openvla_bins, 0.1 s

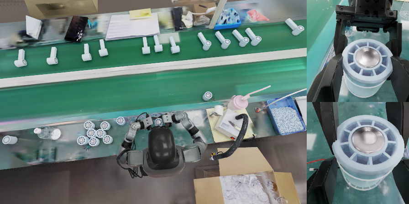R 40 143 1066, -84 31 44, -18 -93 32, 56. L 31 135 1035, 91 -11 40, 25 91 -32, 47. Camera 1111, 0 -30 -95

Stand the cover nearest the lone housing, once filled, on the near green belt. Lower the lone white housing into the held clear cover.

128 128 128 128 128 128 134 128 128 128 128 128 128 107
